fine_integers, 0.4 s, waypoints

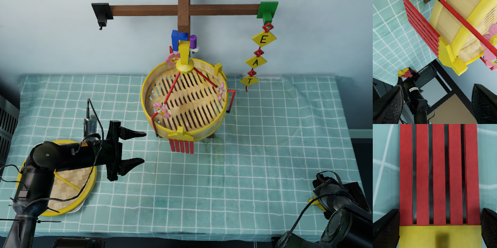R 153 -460 16, 8 -41 -91, -98 -17 -1, 71. L 235 117 293, 31 -75 -59, 80 -12 59, 61. Camera 0 -10 949, 41 1 -91, 0 -100 -1
15320,-45972,1600,21677,-18212,4837,7099,23486,11666,29283,18447,12071,-2039,6136

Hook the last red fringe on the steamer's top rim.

15290,-46039,1593,21597,-18152,4775,6064,23021,5151,27741,22615,7502,2448,3782
